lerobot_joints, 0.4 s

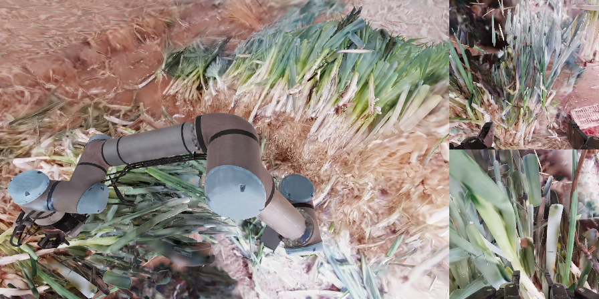R joints 120 -57 75 -117 -85 27, 572 58 583, 11 16 -98, -7 99 16, 29. L joints 71 -127 111 -104 -81 -15, 376 503 854, 52 -2 -85, 3 100 0, 88. Camera 24 8 1361, 30 -52 -80, -87 -50 0
{"right_j1.pos": 119.9, "right_j2.pos": -57.4, "right_j3.pos": 74.8, "right_j4.pos": -117.3, "right_j5.pos": -84.6, "right_j6.pos": 27.1, "right_grip.pos": 34, "left_j1.pos": 71.0, "left_j2.pos": -127.2, "left_j3.pos": 111.4, "left_j4.pos": -103.6, "left_j5.pos": -81.1, "left_j6.pos": -14.7, "left_grip.pos": 100}

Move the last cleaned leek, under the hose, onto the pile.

{"right_j1.pos": 126.3, "right_j2.pos": -35.4, "right_j3.pos": 43.8, "right_j4.pos": -110.0, "right_j5.pos": -87.8, "right_j6.pos": 40.5, "right_grip.pos": 33, "left_j1.pos": 71.0, "left_j2.pos": -127.2, "left_j3.pos": 111.4, "left_j4.pos": -103.6, "left_j5.pos": -81.1, "left_j6.pos": -14.7, "left_grip.pos": 100}
